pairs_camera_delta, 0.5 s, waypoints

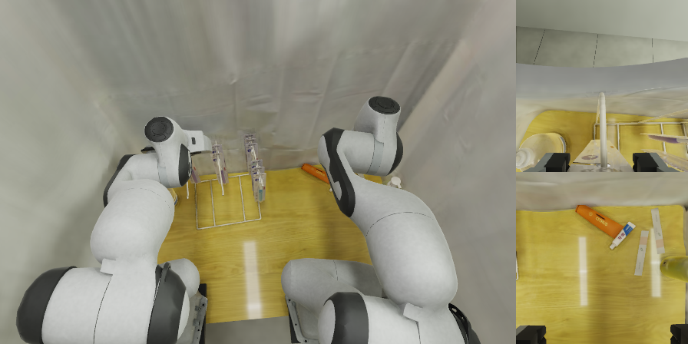R 287 -13 891, 1 49 87, 100 -7 3, 78. L -251 -61 969, -5 15 99, 99 -14 7, 41. Camera 1126, -1 -48 -88

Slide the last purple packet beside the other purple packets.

R: position x=+0 y=+0 z=+0 rotation rx=+0.0 ry=-0.1 rz=+0.0 | L: position x=+54 y=+162 z=-99 rotation rx=-17.7 ry=+2.4 rz=-1.0 grip=-4
